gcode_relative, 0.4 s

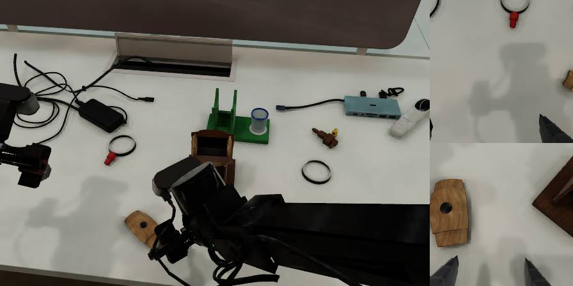R 295 31 49, 47 43 -77, 65 -76 -2, 53. L 310 292 152, 47 -8 -88, -16 -99 1, 86. Camera -37 -53 611, 68 7 -73, 11 -99 0

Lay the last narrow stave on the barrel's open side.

T1 G91 G1 X0.6 Y-51.4 Z2.3 A-2.8 B3.7 C-9.6 S87.6
T2 G91 G1 X0.0 Y0.0 Z0.0 A0.0 B0.0 C0.0 S87.8
